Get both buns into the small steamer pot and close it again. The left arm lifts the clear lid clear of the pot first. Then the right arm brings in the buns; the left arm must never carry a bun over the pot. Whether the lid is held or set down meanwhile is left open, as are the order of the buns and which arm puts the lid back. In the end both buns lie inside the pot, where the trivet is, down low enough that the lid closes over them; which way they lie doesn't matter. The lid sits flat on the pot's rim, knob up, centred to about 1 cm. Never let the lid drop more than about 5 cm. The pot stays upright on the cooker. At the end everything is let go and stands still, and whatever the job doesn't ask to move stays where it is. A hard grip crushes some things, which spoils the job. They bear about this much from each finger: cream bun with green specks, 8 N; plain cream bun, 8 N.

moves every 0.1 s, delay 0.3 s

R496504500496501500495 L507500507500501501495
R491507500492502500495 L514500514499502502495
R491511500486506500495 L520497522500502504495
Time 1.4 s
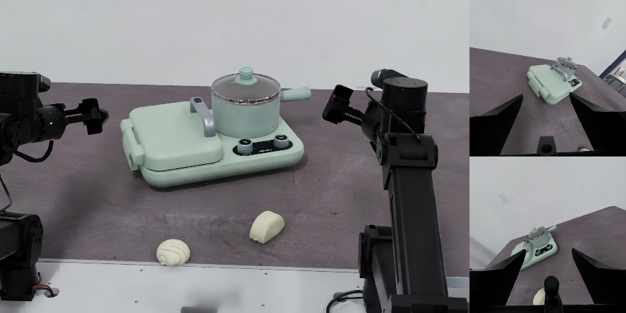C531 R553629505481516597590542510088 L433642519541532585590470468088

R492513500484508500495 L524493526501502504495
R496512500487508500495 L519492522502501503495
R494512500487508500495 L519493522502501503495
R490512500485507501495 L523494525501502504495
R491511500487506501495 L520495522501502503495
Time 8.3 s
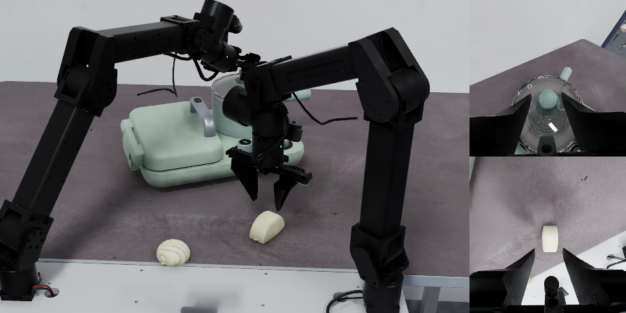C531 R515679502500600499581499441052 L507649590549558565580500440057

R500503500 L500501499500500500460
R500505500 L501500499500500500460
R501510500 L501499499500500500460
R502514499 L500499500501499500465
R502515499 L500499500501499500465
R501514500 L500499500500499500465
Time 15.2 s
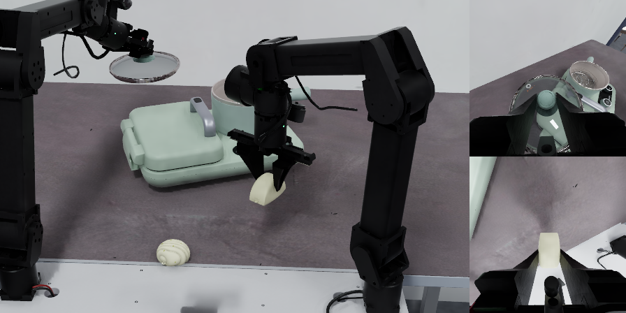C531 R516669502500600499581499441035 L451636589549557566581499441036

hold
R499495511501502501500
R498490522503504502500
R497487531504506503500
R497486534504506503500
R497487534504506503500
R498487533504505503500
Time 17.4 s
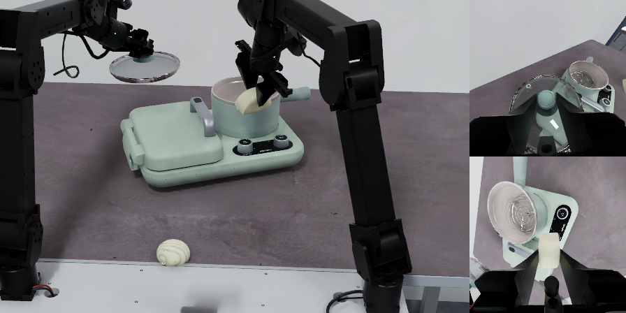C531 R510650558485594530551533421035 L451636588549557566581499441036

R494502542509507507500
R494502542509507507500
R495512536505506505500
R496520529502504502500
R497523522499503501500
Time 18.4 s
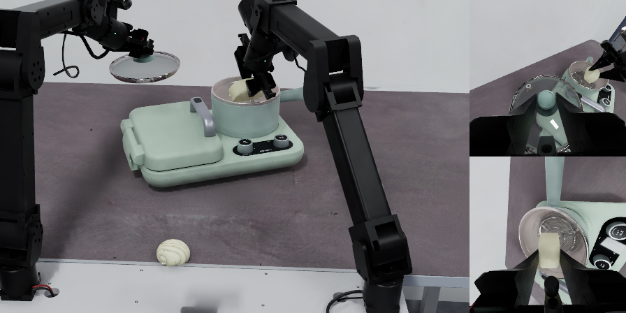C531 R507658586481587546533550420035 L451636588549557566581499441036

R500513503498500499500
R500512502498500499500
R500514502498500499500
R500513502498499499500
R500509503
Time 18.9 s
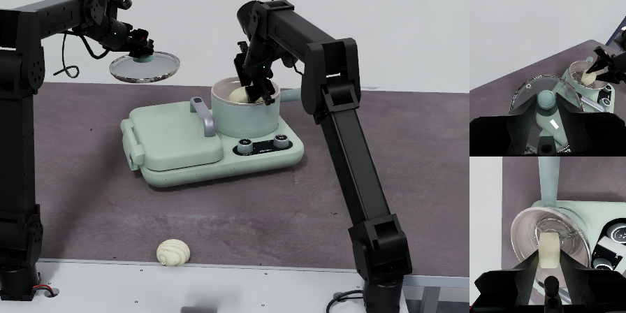C531 R507663586482589543533546418035 L451636588549557566581499441036

R500508503
R500504502
R500504502
R500504502
R500504502
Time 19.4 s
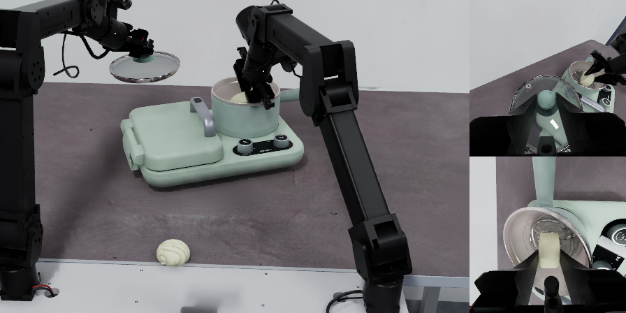C531 R507665586483590541534544417035 L451636588549557566581499441036

R500504502
R499503501
R499503500
hold
hold
hold
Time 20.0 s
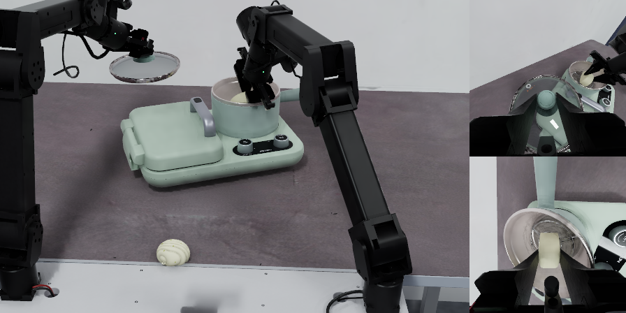C531 R507666587483590541534544417035 L451636588549557566581499441036

hold
R500500500500500500513
R500500500500500500513
R500501499499500500508
R501503497
R502503497
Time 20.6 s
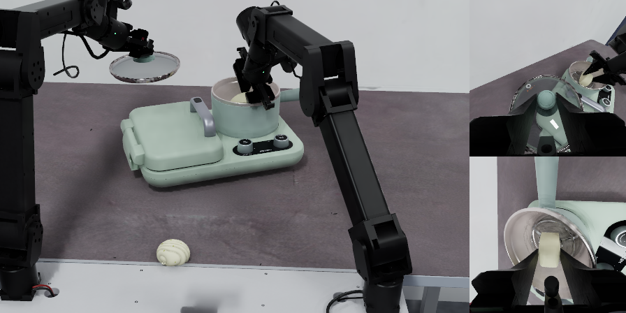C531 R507666587482589542534546418043 L451636588549557566581499441036

R501503497
R501493498501501500500
R501483499504501501500
R500467502508501503500
R498451506514500505500
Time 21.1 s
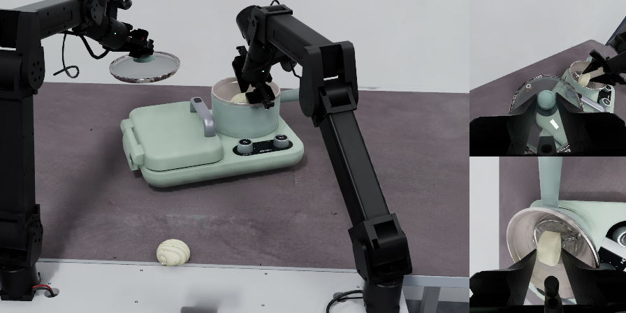C531 R507665588482589542534546418047 L451636588549557566581499441036

R497461508512500505500
R497476508509500503500
R498492506504500501500
R498493506504500501500
R498492506504500501500
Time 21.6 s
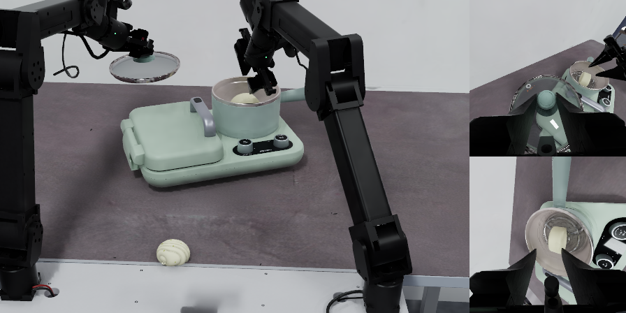C531 R507654587479585549532553422047 L451636588549557566581499441036

R498491506504500501500
R498493504503500501500
R499495503
R500497502
R500498501
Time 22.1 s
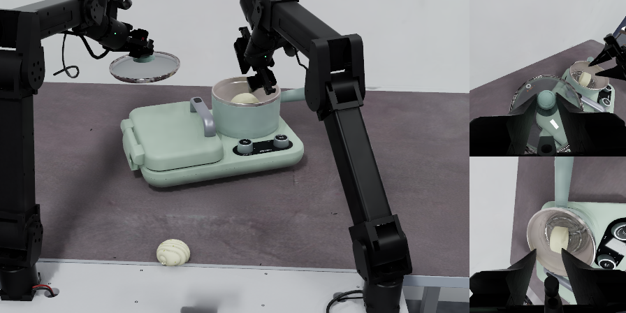C531 R507654587479584550532554422047 L451636588549557566581499441036

hold
hold
hold
R496500489501497498521
R493500478501493496521
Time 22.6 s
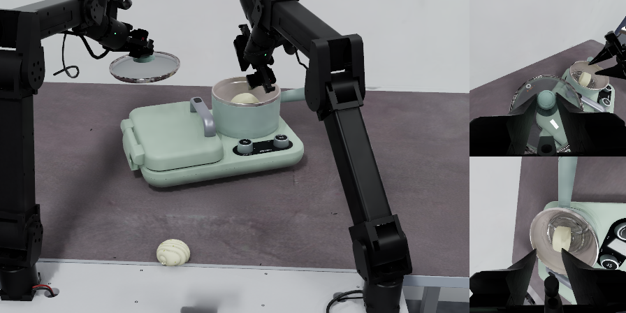C531 R506653588478583551532556423047 L451636588549557566581499441036

R489497469502489494512
R486495466503487493500
R489497467503487493500
R489498467503487493500
R489498466503487492500
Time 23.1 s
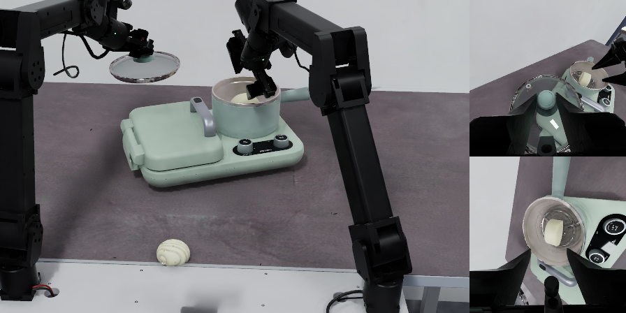C531 R504653579478584550542554427068 L451636588549557566581499441035

R490497468503488493500
R489497466502488493500
R489498464502487493500
R490498466502488492500
R490498466502488492500
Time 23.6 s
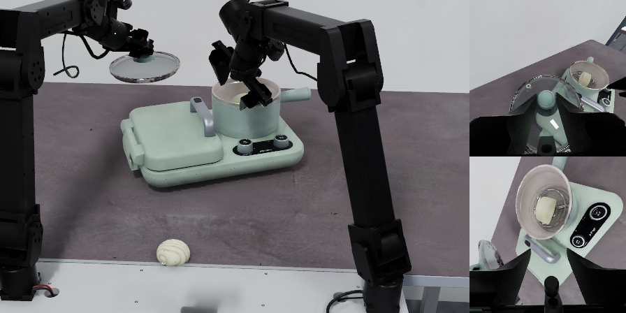C531 R498652563477585548561551440068 L451636588549557566581499441035

R490499464502487492500
R492500465502488492500
R492499465502488492500
R491499464502488492500
R492500465501488492500
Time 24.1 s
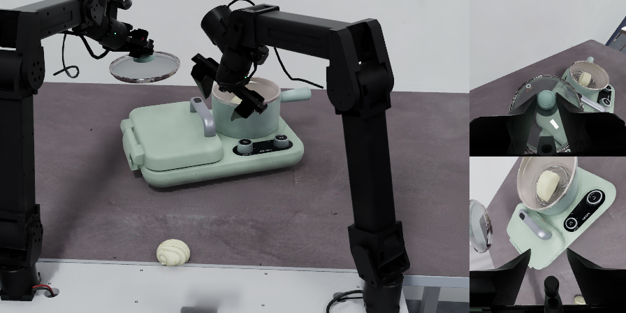C531 R492651546477586546578545456068 L451636588549557566581499441035

R492500464501488492500
R492500464502488492500
R493500466502488492500
R492499465502488492500
R492500464501488492500
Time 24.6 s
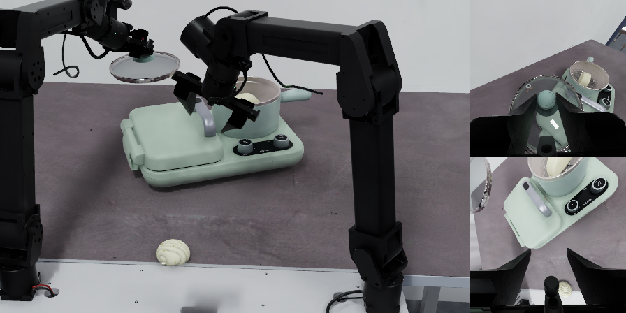C531 R486650530478587544589536474068 L451636588549557566581499441035

R494500466501489492500
R493500465502488492500
R493499464502488491500
R494499466502489492500
R493499466502489492500
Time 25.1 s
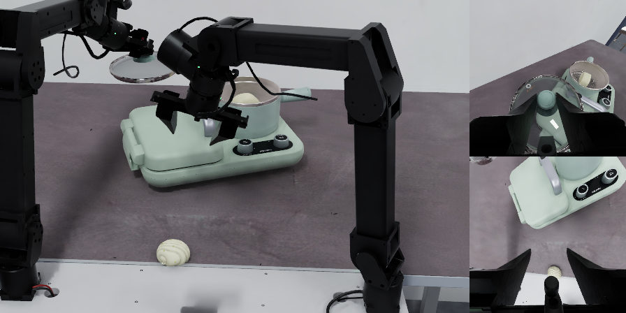C531 R480650513479588542596526494068 L451636588549557566581499441035

R492498466502488492500
R492498467502489492500
R493499466502489492500
R493499466502488492500
R494499469502489493500
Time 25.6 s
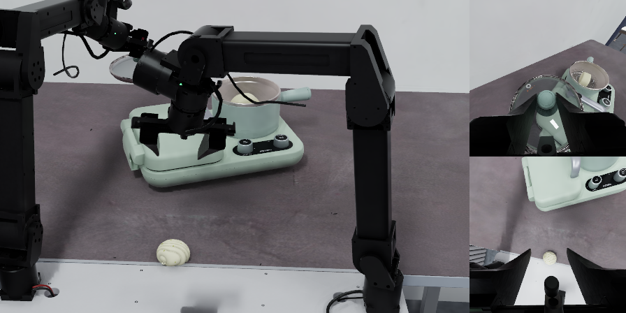C531 R475650496481589541598514515068 L451636588549557566581499441035

R494509473502489493500
R495520476502489492500
R498517485502493494500
R502522497501497497500
R504529507
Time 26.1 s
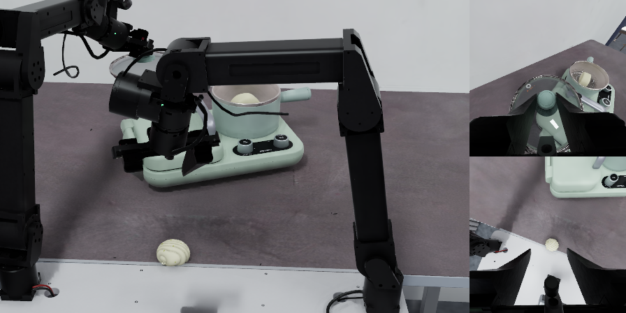C531 R470652481483590540594503534068 L451636588549557566581499441035

R504534509
R501523506
R501517505
R502517505
R503517505
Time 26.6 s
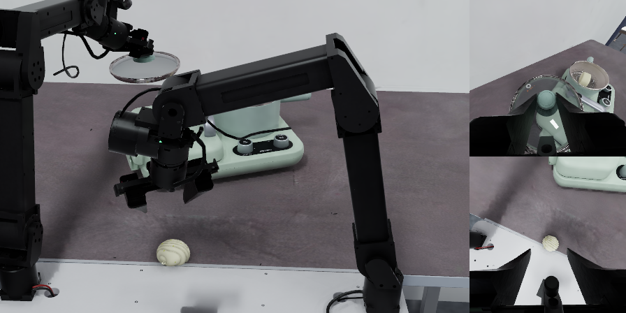C531 R471665480486591540592498538068 L451636588549557566581499441035

R502514504
R501512502
R501510502
R502509501
R503508501
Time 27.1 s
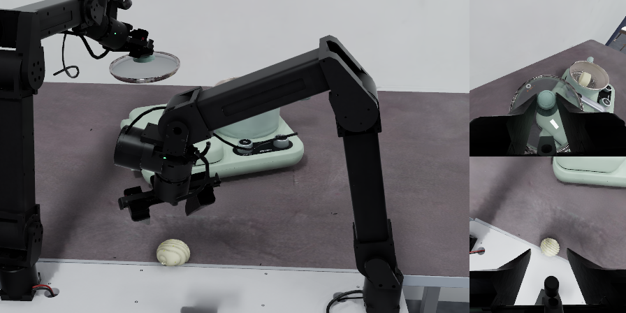C531 R471673482485590541592499538068 L451636588549557566581499441035

R503509501
R502509501
R502506500
R502503499
R502502499
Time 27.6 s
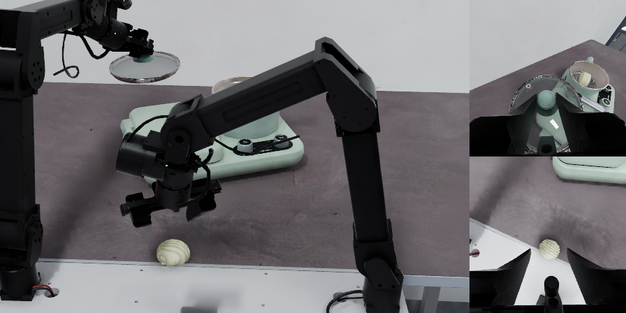C531 R471676483484590541592499538068 L451636588549557566581499441035

R502502499
R503501499
R502501500
hold
hold
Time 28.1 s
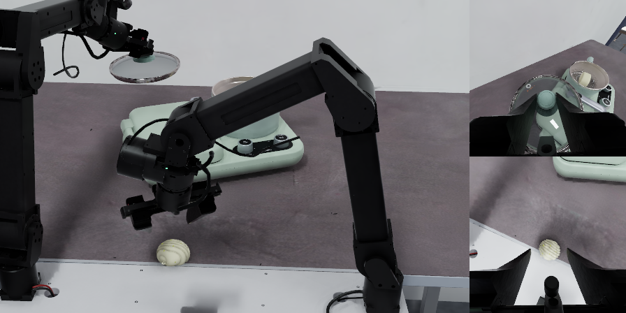C531 R471678483484590540592499538068 L451636588549557566581499441035

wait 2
R501506500
R501512500
R499518500
R498520500
R498518501
R498510501
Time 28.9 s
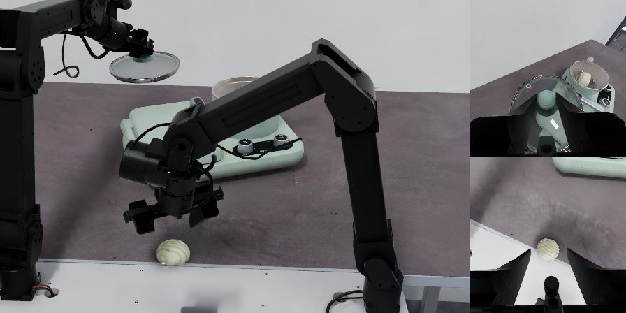C531 R472681483485590540592499538068 L451636588549557566581499441035

R498509501
R499510500
R499510500
R499509500
R498508501
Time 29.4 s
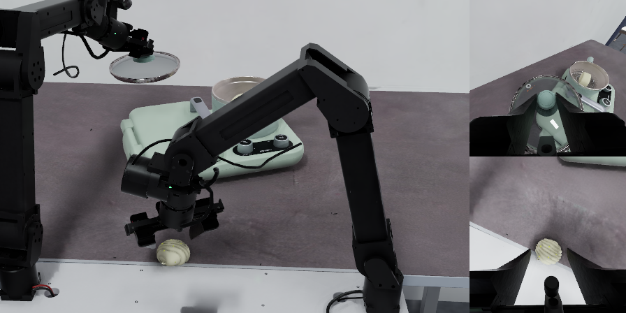C531 R472687483485590540592499538068 L451636588549557566581499441035

R499509500
R499508500
R499505500
R499503500
R499501500
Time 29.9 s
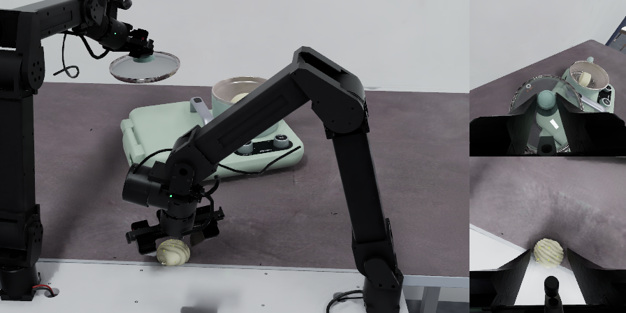C531 R473691483485590540592499538068 L451636588549557566581499441035

hold
hold
R499501500500500500495
R499501500500500500495
R499500500500500500495
R499500500500500501495
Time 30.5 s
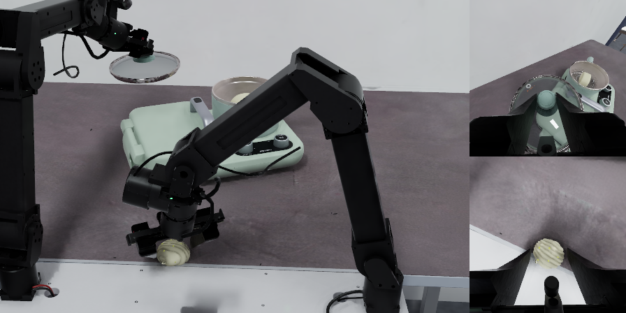C531 R473691483485590540592499538067 L451636588549557566581499441035

R499500500500500501495
R500500500500500500495
R501500500500500500495
R501500500500500500495
R501500500500500500495
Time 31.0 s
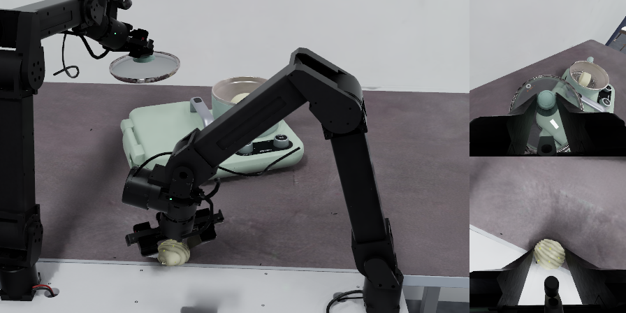C531 R472692483484590540592499538059 L451636588549557566581499441035

R500500500500500500495
hold
hold
hold
hold
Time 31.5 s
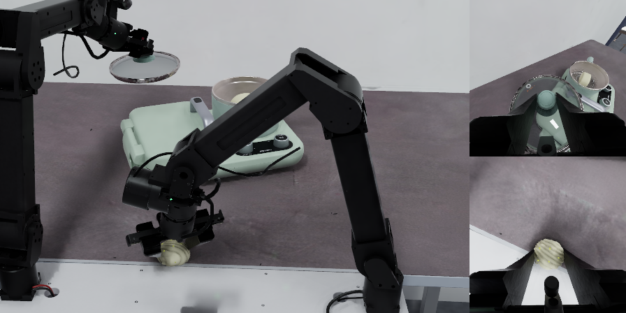C531 R472692483484590540592499538051 L451636588549557566581499441035

hold
R500490500
R500480500
R500464500
R500456500
R501452500
R502453500
R503471500
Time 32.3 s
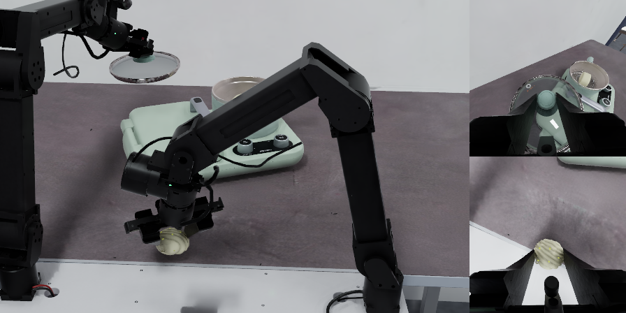C531 R472683483484590540592500538050 L451636588549557566581499441035

R503489499
R503500499
hold
hold
hold
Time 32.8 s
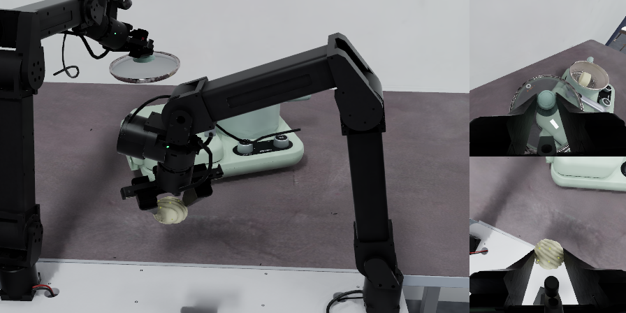C531 R472669483484590540592499538050 L451636588549557566581499441035

R503496512
R506492525501501500500
R508488535502500501500
R508486535
R507485536502498502500
R503489524
R503489524
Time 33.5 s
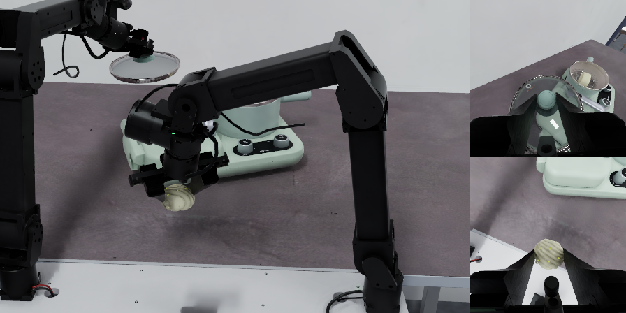C531 R475666493485590541593498537050 L451636588549557566581499441035

R504488528502498501500
R507486537
R504490525
R504491524501499502500
R505490529501498502500
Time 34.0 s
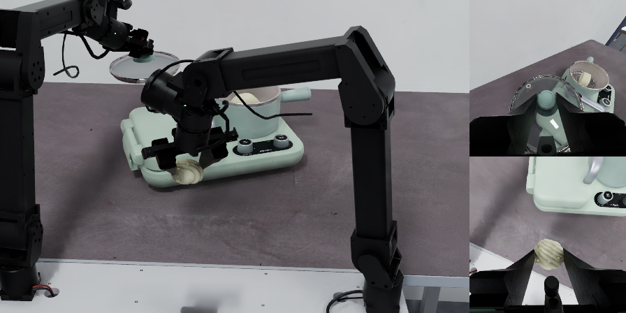C531 R479661507484589543593499537050 L451636588549557566581499441035

R507487537502499502500
R503490526
R502492524502498501500
R504490529
R507488537502499502500
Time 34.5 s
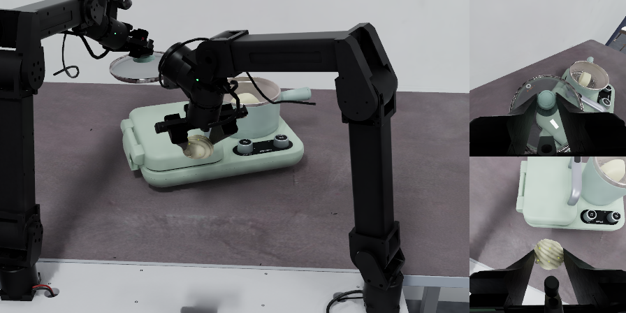C531 R483657521483588544593499536050 L451636588549557566581499441035

R505491526
R504494525502498501500
R504493531503498501500
R507492538503499502500
R504493527503499502500
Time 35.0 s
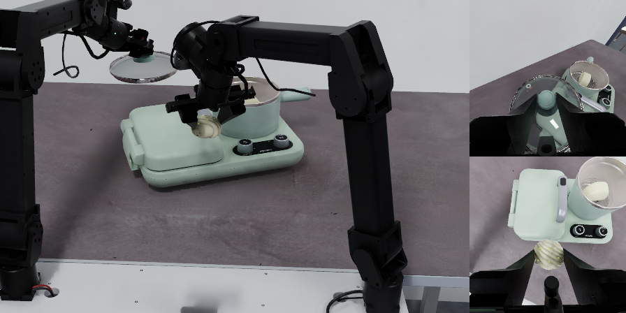C531 R486653534482587546593499537050 L451636588549557566581499441035

R503495526503498502500
R503495532504498502500
R507495540505499503500
R505496529504499503500
R502496528504498503500
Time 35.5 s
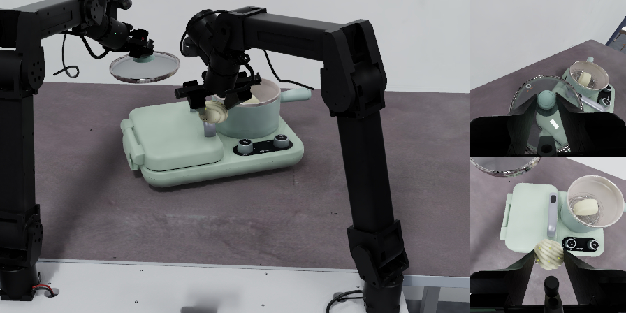C531 R489651547481585549593499537050 L451636588549557566581499441035

R502497533505498503500
R506498539506499503500
R505498529504499502500
R503496529504498502500
R503496533505498503500
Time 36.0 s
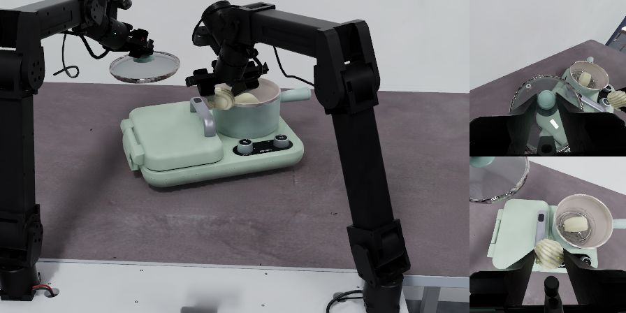C531 R493651563479582553593499537050 L451636588549557566581499441035

R506499538505498503500
R505499529504499502500
R503497528504498502500
R503496533505498503500
R506498538505498503500
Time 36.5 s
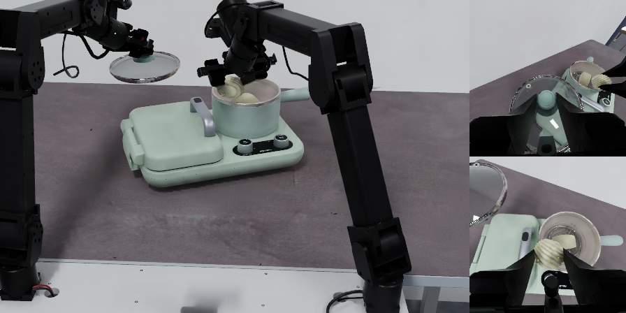C531 R498652577478579558593499536050 L451636588549557566581499441035

R507500528504499502500
R504506526
R502511529
R502513524
R503520513497499499500
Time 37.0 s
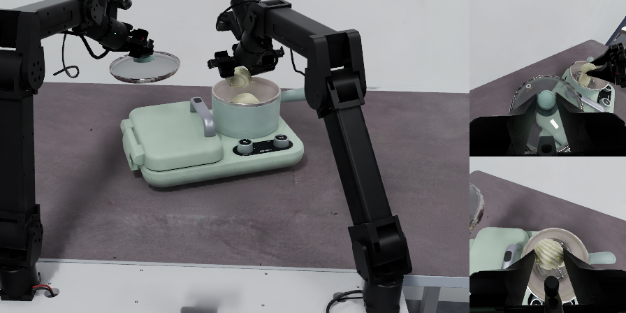C531 R501651591477575562593499536050 L451636588549557566581499441035

R499519505496499499500
R497520502496498499500
R497514501497498500500
R496510501498499500500
R497509501
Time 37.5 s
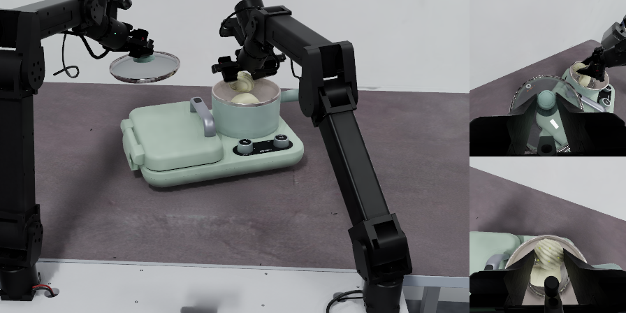C531 R503659599477577560593499537050 L451636588549557566581499441035

R498511501498499500500
R498511502
R497509501498499500500
R498509501
R498510501498499500500
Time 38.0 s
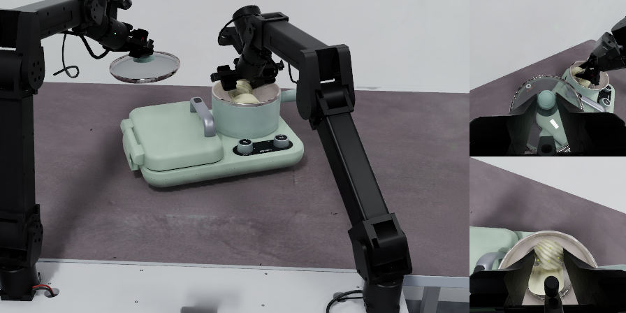C531 R502664598478580556593499537050 L451636588549557566581499441035

R498508501
R498505501
R498502501
R498502502
R497502502
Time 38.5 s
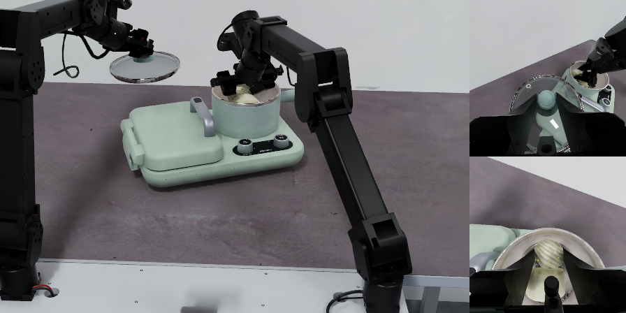C531 R502667598479581554593499537050 L451636588549557566581499441035

R498502501
R498501501
hold
hold
hold
R500499501501500500513
